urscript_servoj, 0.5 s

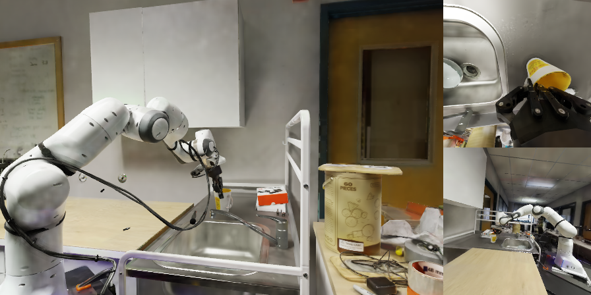R joints 2 47 17 -72 -29 128 85, 789 156 98, 25 -12 -96, 82 56 14, 8. Camera -100 -726 403, 71 70 -5, 70 -71 -1
servoj([0.0390, 0.8260, 0.2915, -1.2569, -0.5023, 2.2291, 1.4766])
rq_move(231)

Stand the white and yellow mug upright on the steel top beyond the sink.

servoj([0.0484, 0.8473, 0.2946, -1.1883, -0.4965, 2.1788, 1.4348])
rq_move(254)
